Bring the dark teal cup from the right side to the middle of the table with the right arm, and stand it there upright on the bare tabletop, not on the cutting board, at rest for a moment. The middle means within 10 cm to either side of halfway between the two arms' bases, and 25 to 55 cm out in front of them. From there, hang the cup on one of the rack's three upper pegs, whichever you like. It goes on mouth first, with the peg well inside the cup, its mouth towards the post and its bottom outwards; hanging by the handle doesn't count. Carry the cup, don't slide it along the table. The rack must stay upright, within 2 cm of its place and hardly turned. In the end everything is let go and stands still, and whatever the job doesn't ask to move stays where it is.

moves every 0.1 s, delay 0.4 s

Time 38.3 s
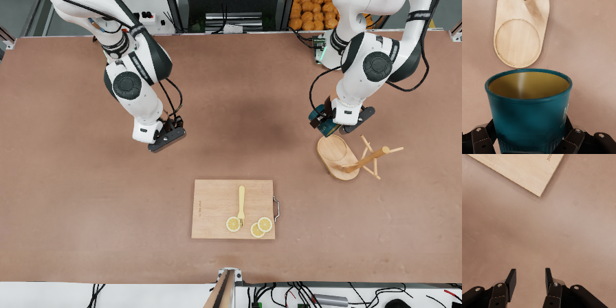C571 R439716342506600502413506451042e376603433 L582712357491599515420502440078e619595451

L509496484502500503490
L507498483501500503490
L507498483
L507498484
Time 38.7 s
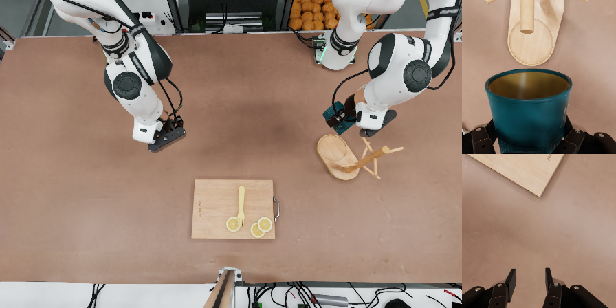C571 R439716342506600502413506451042e376603433 L590708357486597522420502440078e621595449

L507498486
L506498486
L506498485
L506498486
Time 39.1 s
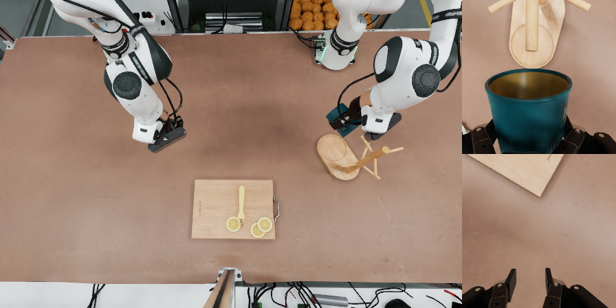C571 R439716342506600502413506451042e376603433 L592707354485596522420502440078e621595447

L504498488
L503499489
L502499491
L502499492
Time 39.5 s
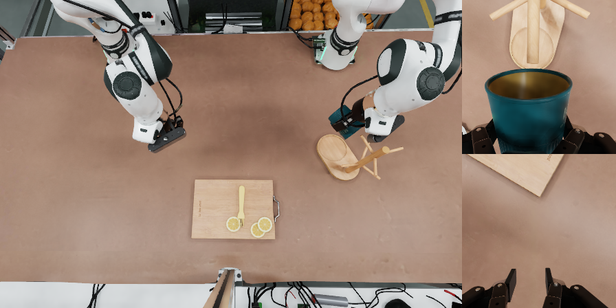C571 R439716342506600502413506451042e376603433 L593707352485596522420501439078e621596446

L502499492
L502499493
L500499495
L499500497
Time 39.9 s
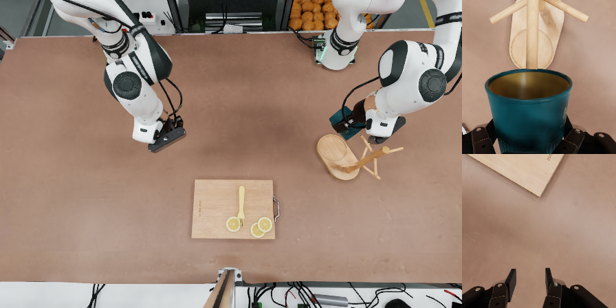C571 R439716342506600502413506451042e376603433 L594707351484596522420501440078e621596445

hold
hold
hold
hold
